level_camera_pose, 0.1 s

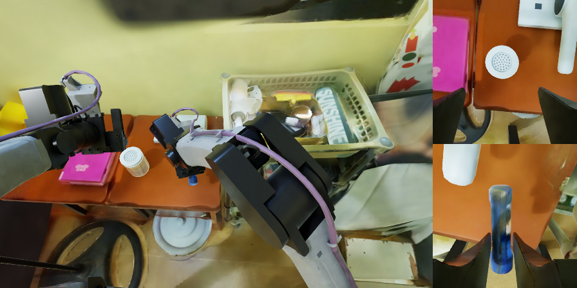R -101 624 305, -9 91 41, 98 0 22, 25. L -306 483 331, -2 70 71, 100 0 4, 86. Camera 724, -3 84 54, 100 4 0
R475656326491591541598500522025 L424621333498570571600500504086

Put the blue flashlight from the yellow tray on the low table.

R474662326493591541598499521007 L424621333497570571600500504087
